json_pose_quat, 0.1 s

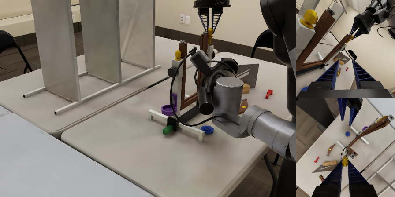R 381 -108 323, -22 21 -95, 70 72 -1, 18. L 280 6 257, 60 -80 4, -57 -40 71, 45. Camera -206 912 640, 58 -68 -45, -76 -65 0
{"right": {"position": [0.381, -0.108, 0.323], "rotation": [0.144, -0.373, -0.915, -0.056], "gripper": 0.018}, "left": {"position": [0.280, 0.006, 0.257], "rotation": [0.546, 0.692, -0.044, 0.469], "gripper": 0.045}}

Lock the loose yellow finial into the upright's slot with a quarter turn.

{"right": {"position": [0.381, -0.107, 0.322], "rotation": [0.145, -0.375, -0.914, -0.058], "gripper": 0.000}}
